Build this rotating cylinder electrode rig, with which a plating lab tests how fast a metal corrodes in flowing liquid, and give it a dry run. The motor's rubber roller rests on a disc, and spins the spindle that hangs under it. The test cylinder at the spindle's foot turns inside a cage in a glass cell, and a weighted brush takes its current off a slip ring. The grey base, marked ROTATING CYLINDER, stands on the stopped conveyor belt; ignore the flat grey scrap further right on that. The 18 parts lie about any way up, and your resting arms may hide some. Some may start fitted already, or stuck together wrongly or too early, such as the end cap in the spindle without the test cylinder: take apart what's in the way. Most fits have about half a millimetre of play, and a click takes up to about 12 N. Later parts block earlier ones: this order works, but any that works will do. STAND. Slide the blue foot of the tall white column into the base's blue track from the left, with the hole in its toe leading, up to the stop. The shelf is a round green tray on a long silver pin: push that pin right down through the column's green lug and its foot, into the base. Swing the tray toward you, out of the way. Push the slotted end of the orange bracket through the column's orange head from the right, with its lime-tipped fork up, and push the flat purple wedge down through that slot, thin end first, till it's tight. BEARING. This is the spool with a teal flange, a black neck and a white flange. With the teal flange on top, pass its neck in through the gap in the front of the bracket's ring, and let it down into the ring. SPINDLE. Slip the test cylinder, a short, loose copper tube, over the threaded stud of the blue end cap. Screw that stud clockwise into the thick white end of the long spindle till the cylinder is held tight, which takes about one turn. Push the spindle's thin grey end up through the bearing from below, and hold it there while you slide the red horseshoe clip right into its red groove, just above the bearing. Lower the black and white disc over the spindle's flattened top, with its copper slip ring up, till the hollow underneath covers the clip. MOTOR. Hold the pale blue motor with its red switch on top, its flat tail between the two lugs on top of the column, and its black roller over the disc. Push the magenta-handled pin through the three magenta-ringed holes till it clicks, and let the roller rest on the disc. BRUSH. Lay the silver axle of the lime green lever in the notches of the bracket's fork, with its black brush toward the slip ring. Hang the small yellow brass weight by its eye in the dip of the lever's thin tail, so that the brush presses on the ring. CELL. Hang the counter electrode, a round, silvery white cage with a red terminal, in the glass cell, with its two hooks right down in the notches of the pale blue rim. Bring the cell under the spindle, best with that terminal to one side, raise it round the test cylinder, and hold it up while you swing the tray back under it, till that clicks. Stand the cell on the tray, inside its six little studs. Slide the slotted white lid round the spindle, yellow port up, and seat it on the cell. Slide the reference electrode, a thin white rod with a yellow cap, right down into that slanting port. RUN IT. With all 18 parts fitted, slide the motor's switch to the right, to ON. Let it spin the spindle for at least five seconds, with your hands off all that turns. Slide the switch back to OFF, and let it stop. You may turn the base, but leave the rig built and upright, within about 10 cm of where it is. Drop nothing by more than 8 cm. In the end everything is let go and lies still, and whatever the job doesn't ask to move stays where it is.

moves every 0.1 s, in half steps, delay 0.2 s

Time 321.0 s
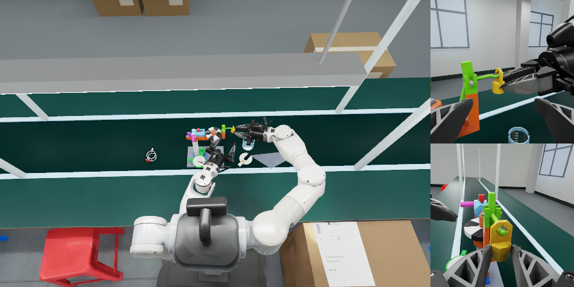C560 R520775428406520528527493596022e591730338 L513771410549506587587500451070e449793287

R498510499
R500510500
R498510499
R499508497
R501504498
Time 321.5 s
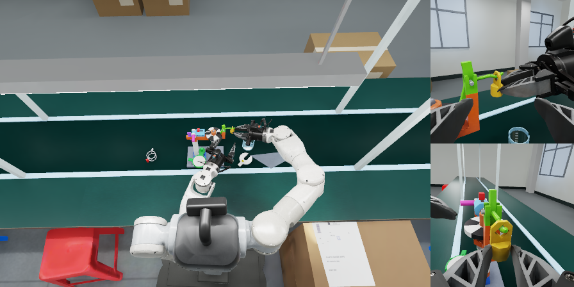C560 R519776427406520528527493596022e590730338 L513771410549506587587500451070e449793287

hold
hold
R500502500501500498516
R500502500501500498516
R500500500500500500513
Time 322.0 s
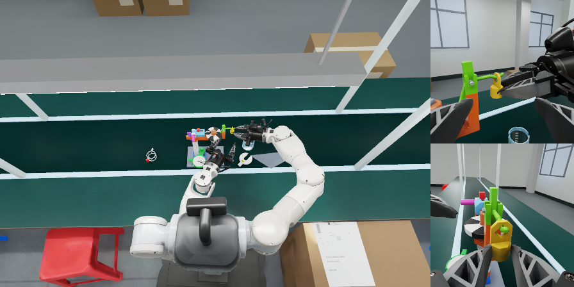C560 R519777427406521527527493596023e590730338 L513771410549506587587500451070e449793287

hold
hold
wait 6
R530494491 L481510497496498503493
R557488484 L463520493492496502493
R573518492500518500500 L443528487489496503486
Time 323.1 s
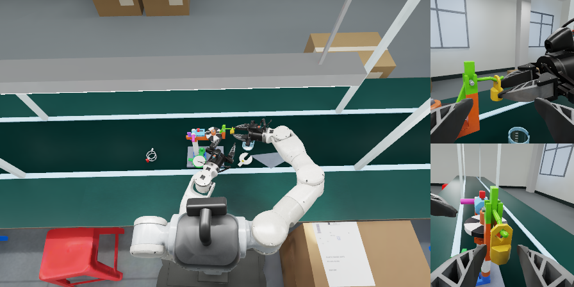C560 R521777426406521527526493596036e592731337 L512772410548507587587500451068e447793286

R571550500497532501500 L434530484489496503489
R559598501493542501517 L410542480485492506477
R546618512494548499517 L392552477483490506482e428496465
R536632509491550500524 L384554475481490505487e419492464
R538632510493552501516 L384552475482492508495
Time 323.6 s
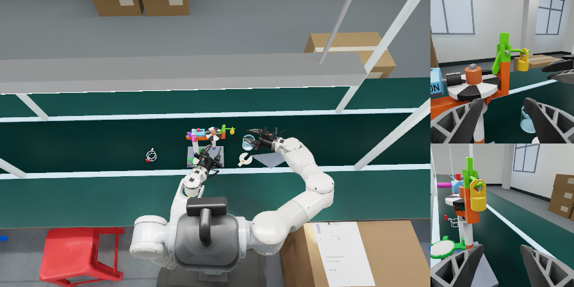C560 R538792429419522555555495583052e597734329 L492783406543520588590497456038e439793279

R536632509493552501522 L385552477482492508500
R535632510492552502515 L383556481480490507500
R534616509492546502508 L381556487480490507500e435480480
R528602507493538501500 L381554491480492507500e429476488
R518568508496528500500 L377556498482490508500
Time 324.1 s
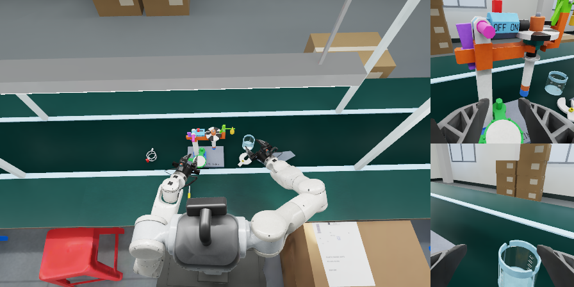C560 R550824433453525585588499548081e594746329 L462797400535538586593495464033e422789271

R511548504498518499500 L382556503483490506500
R507520504500510500500e489522496 L381556509480492507500e439476514
R500506500e497512494 L378554515480492507500e432472524
R501496503 L375552520482490508500
L378556517483490506500
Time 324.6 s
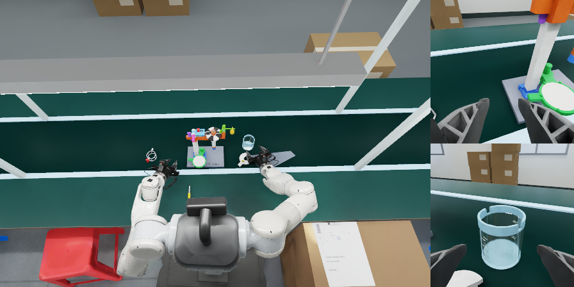C560 R553834434467527590594500535081e588754330 L431811402526554580596496471033e407783273

L377554519483492506500
L377554519483492506500e438460541
L390544517484492505500e445460538
L405544511485492506500
L436532508489494503500
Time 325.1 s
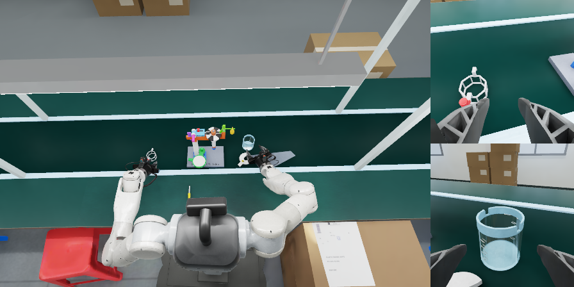C560 R553834434467527590594500534081e589754330 L400824407517567573598498479033e395777281

L456522505492496502500
L480512503
L494506499e492492502
Le491492500
hold
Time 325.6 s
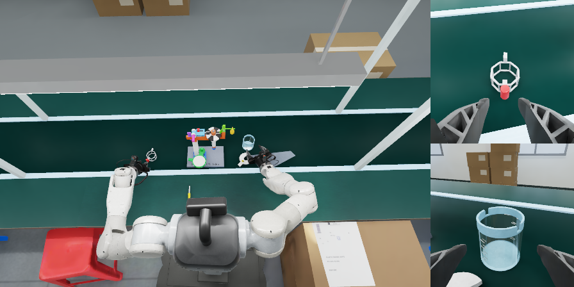C560 R553834434467527590594500534081e588754330 L391828408514571569598498482033e391773286

hold
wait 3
R490508522503498499500 L505518516500504500500
R481514542 L509536530
R481512542 L505538528
R492510535 L504530523500502500500
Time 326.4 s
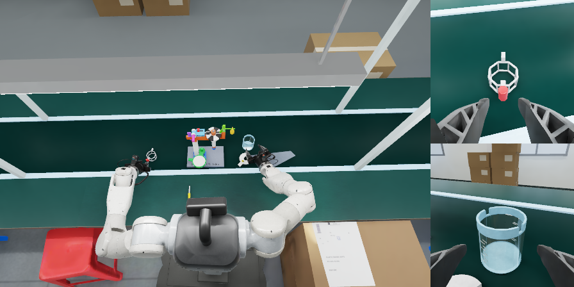C560 R551836438466526590593500536081e585756331 L392832411515571569598499480033e390773289

R494510531 L502522522
R491508532 L503522520
R494508531 L500512512
R494508531 L498504503
R498504520503500499460 L497500501500500500467
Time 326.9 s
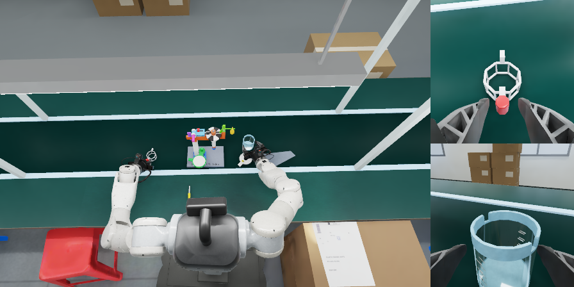C560 R548838446466526590593499536081e576761336 L393837416516571569598499479033e393775295

R502500505503500499460 L500500500500500500467
R504500500500500500460 L500500500500500500481
R504500500500500500460 L500500500500500500488
R504500500500500500460 L500500500500500500488
L500500500500500500488
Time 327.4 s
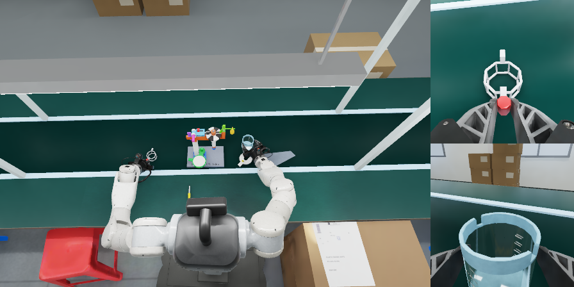C560 R547839449465525590593499536072e571763337 L393837416516571569598499479013e393775295

hold
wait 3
R500474500 L499470502
R500446500 L497440501498498499490
R486424488502494501490 L521416491501506498490
R468422471501488503490 L547416478501516498490
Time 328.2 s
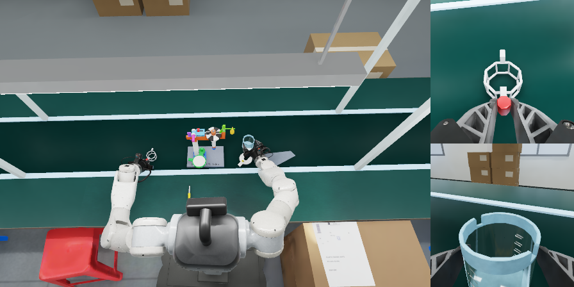C560 R549835448466526590594499535072e576759336 L392832416516572568598498480013e391773294

R446438436499476502490 L580426459500526500490e458458465
R431452414500466500490 L600434448502532501490e455450461
R426470402499464502490 L611444440502536501490
R426474402501464503490 L612444438502536501490
R427488400501462503490 L612442443502536501490
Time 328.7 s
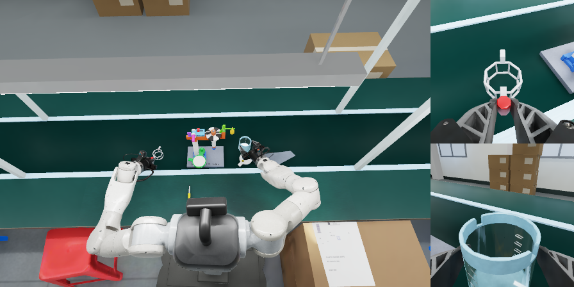C560 R536822431448527581584499555072e591747331 L412814405531571563591498458013e383764288

R429500401499462502490 L616446448500536500490e470452504
R432516403499464502490e510508483 L621454455500536500490e474454522
R434526404501466503490e501518487 L624460461502536501490
R445530414499472502490 L628470470502536501490
R448526425499474502490 L632476480503536499490e512510566
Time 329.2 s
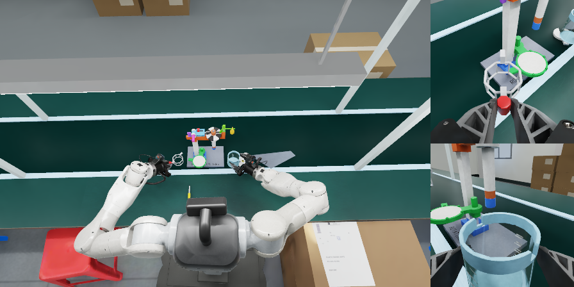C560 R519824406424526559561500579072e596745326 L442802392549571550573498432013e378757290

R460516448502480501490 L634484490501534498490e522512581
R472514464500486500490 L632490497502534501490
R488506484500494500490 L632494500502534501490
R494500494 L632496500500532500490
R497496501 L630500501500532500490e552496600
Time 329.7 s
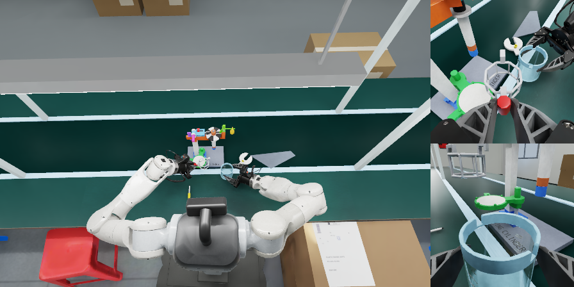C560 R511829393416526547549501587072e595748326 L477799389562571533547500412013e385761308

R497496501 L625500501500532500490e554480601
R497496501 L573520504502518501490
R497496501 L530542503500508500490
L503534502
L503510499
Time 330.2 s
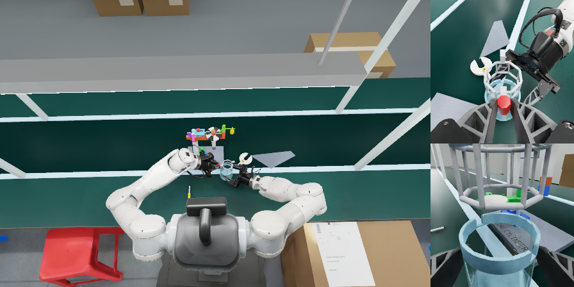C560 R511829393416526547549500587072e595748326 L501803389568571520528500404013e397762326

hold
hold
L496506503499502502490
L494512503496502503490
L495522504
L499528502
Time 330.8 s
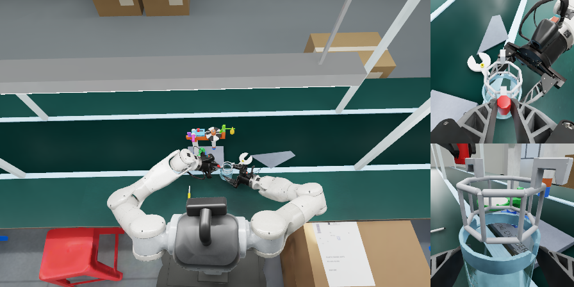C560 R511829393416526547549500587072e595748326 L500806389567572517527498404013e397762326

L499534497e496494503
L498534499e496492503
L497532501
L498532499
L501520498
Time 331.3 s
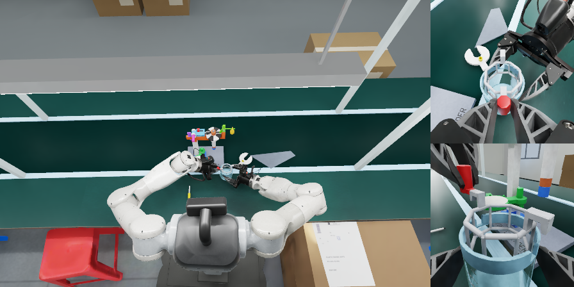C560 R511829393416526547549500587072e595748326 L500814389567572517527498404013e397762327

L500508500
hold
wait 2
L499502502
L499506502499502497490
L499508502
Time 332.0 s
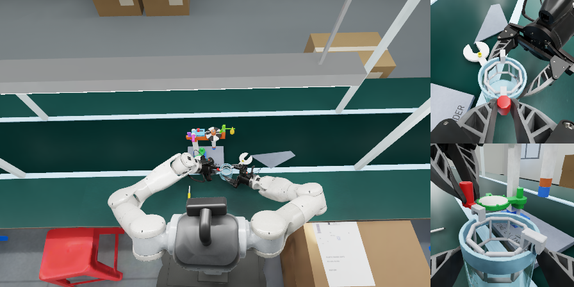C560 R511829393416526547549500587072e595748326 L500816389567572517527498404013e398763326

L499510502
L500510500
L499508497
L499508497
L501508498
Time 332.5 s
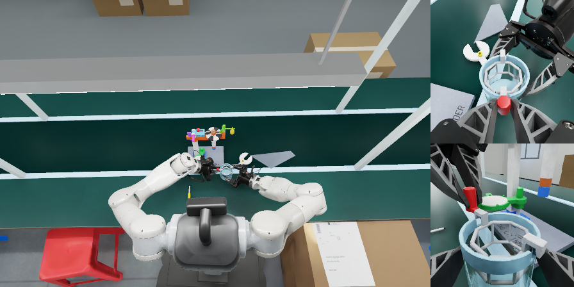C560 R511829393416526547549500587072e595748326 L500818390568572516526497403013e398763326

L501508498
L500510500
L500500500
L500500500
hold
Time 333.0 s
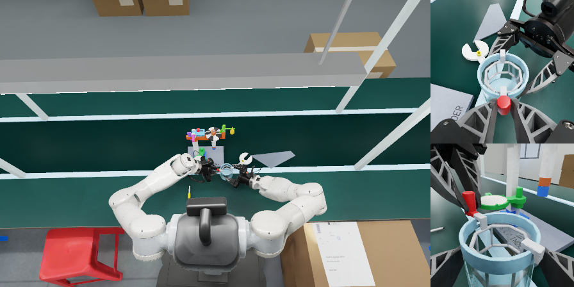C560 R511829394416526547549500587072e595748326 L500819390568571516526497403013e398763326

hold
hold
L498500499500498500490
L499500497500494500490
L499502497
L500506500
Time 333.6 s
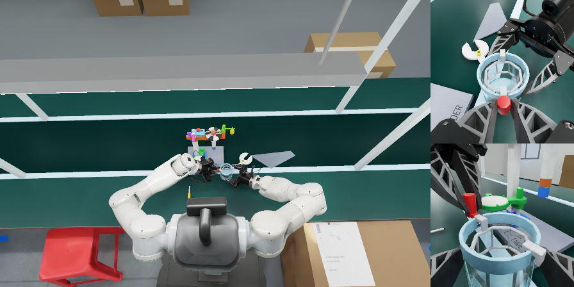C560 R510828393416526547549500587072e595748326 L500819389568572517528497404013e398763326

L500506500
L498508499
L498512499
L498512499
L500500500
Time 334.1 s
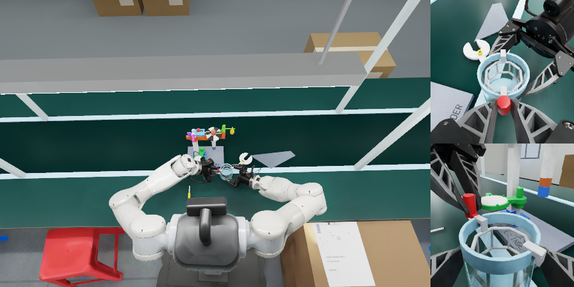C560 R511829393416526547549500587072e595748326 L500820389568571518528497404013e398764325

L500500500
hold
hold
hold
L498500499
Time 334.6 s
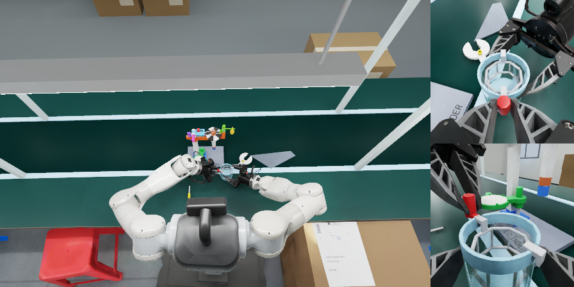C560 R511829393416526547549500587072e595748326 L500820390568571518528497404013e398764325

L496500500501502498490
L496504500
L497508498
L499510497
L499512497
R501504498 L501508498
L501506498
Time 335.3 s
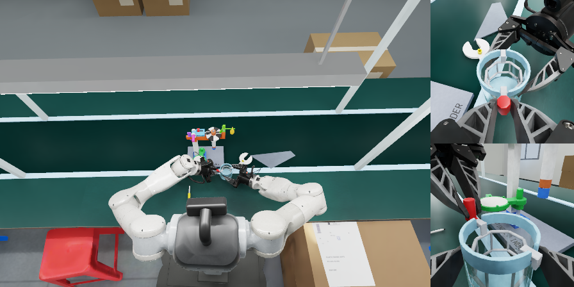C560 R510828394416526547549500587072e595748326 L500821389569571518527498404013e398764325

L501506498
L501506498
L499504497
L499504497
L499504497
L499504497
L499504497499500502514
L499504497499500502512
L501504498500500500509
R509504505
R509504505
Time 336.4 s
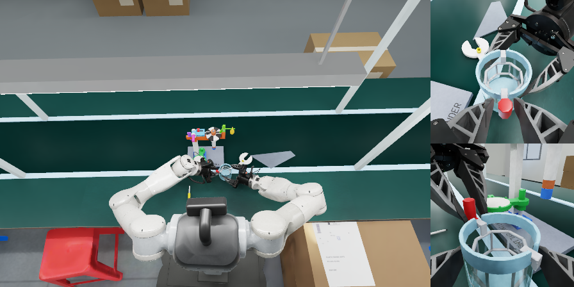C560 R509828393415525546548501588072e595748326 L500821389568571517527497404023e398764325

R507504504
R503502502
hold
hold
hold
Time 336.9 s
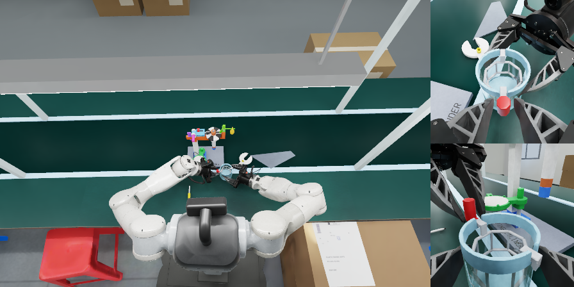C560 R510829393416526547549500587072e594748326 L500822389568571517527497404023e397764324

hold
R499498518500508500490 L480480496
R500498537502518501490 L462460490
R493494553501526503490 L452458501507482492500
R489494560501528503490 L452466508514468483500
R481498567503526504490 L462488506516462479500
R475506573501526503490 L473498515519458478500
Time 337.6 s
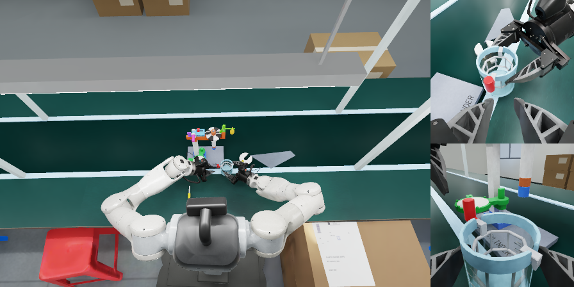C560 R511828404425526561564500577072e592750328 L490815390569566530539501408023e391763317

R469514560502514501490 L479506513517458477521
R467516543 L479508513516460479521e496516457
R483512523 L480510516515460481531e504518468
R495502509 L481512514515460481521
L483512514512466482516
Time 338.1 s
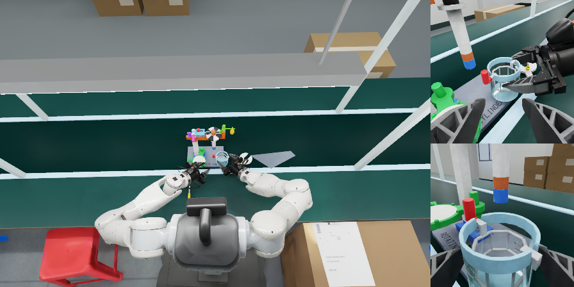C560 R505831416432524569572500570072e584755333 L483815396561544566572504431052e388768302

L482512513511470483506
L484506512510476490505
L490508506507484492500
L495502504503492495500
L497504501
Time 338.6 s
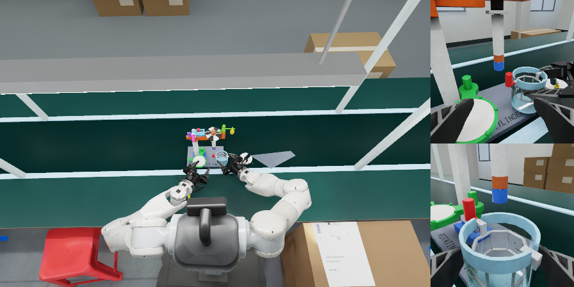C560 R505831417432524570572500570072e583756334 L480817399547529583587500451070e392774297

hold
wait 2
R484506509500502500490
R470510518498504499490
R466508525
R475504532
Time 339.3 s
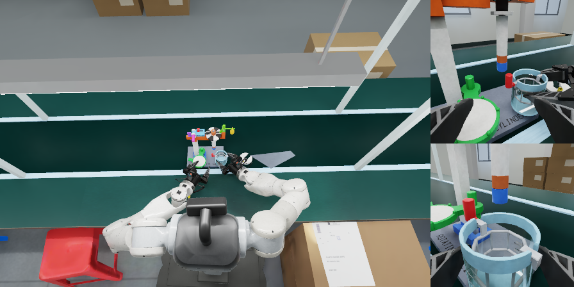C560 R501832418433524570572500569072e581757335 L479817399546529584588499452070e393775296

R481498535
R482494533
R484488528
R486486524
R490478517
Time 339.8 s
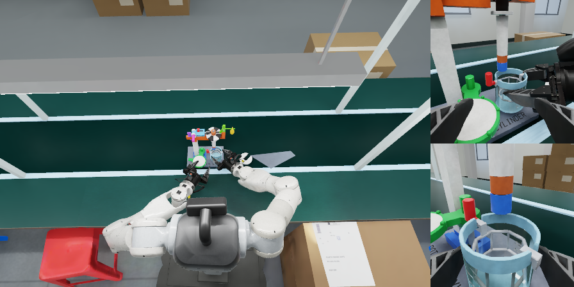C560 R495832425433525570573501569072e575758338 L479817399546529584588499452070e393775296

R492472514
R496464507
R498460503
R496454503
R495450502
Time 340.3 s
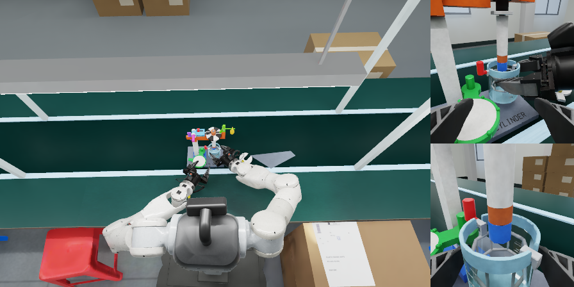C560 R494825428434525571573501568072e576755340 L479817399546529584588499452070e393775296

R499446502
R499446502
R499466502
R499486502
hold
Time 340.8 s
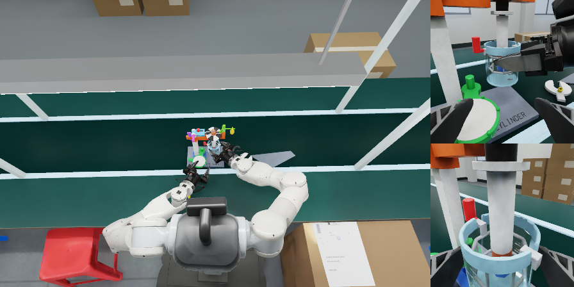C560 R492814428433524570573501569072e581750340 L479817399546529584588499452070e393775296

hold
hold
hold
hold
L494498503499504502481
L487494507498506503481
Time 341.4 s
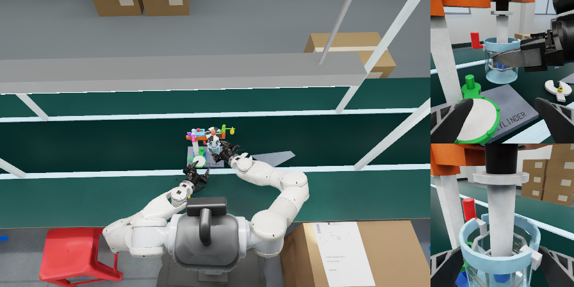C560 R493814428434525571573500569072e581749340 L479817399546529584588499452070e392774296

L484490509499506502470
L485490506499508502479
L484490507499506502469
L484490507499506502479
L468486512496514503477
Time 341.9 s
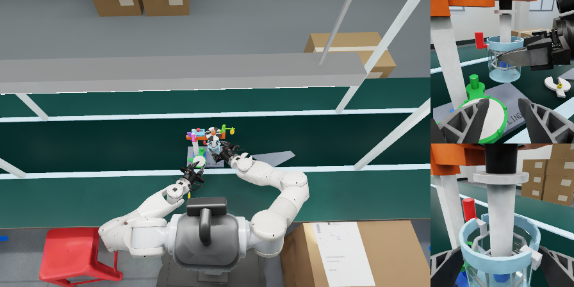C560 R493814428434525571573500569072e581749340 L475816401550532581585500448023e389770298

L450482520494522506486
L416502536493530512500
L398528540488540514500
L398546540490532513500
L416552536494522510500
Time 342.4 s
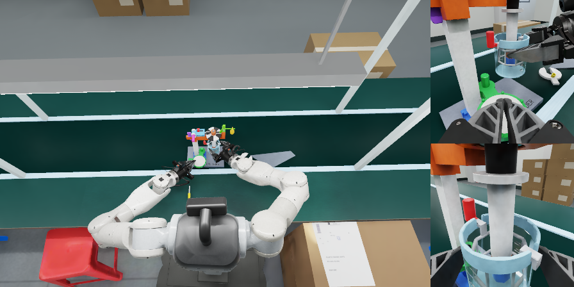C560 R493814428434525571573500569072e581749340 L461817405567541562568500427000e383762301

L448550519493518508500
L458532518495510504500e510496531
L480516507
L492506502
hold
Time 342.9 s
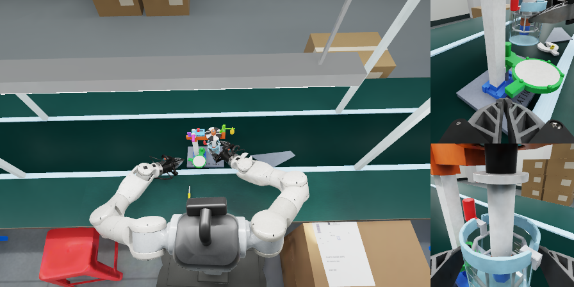C560 R493814428434525571573500569072e581749340 L448826411572547551558500419000e385760309

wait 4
L524514511500502500500
L548526524502504501500
L550520505
L534506484499498502500
L534504468497496501500
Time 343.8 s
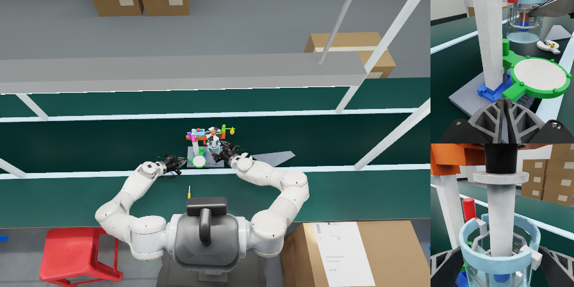C560 R493814428434525571573500569072e581749340 L455829413573547551557501418000e387763311

L540500465500496500500
L542500466500492500500
L544500470500488500500
L547498473498486499500
L547498478498486499500e503506495
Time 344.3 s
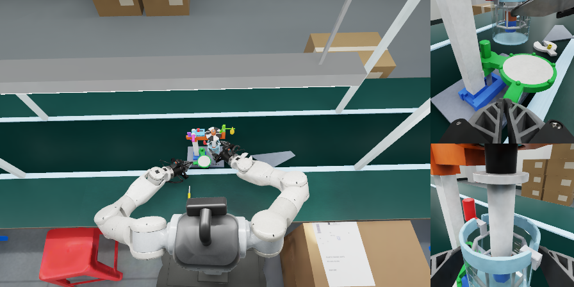C560 R493814428434525571573500569072e581749340 L464830406568547556563501422000e387764308

L550496484500488500500e509510500
L551498487500488500500
L552498492501486498500
L550500496500486500500
L549500502500488500500
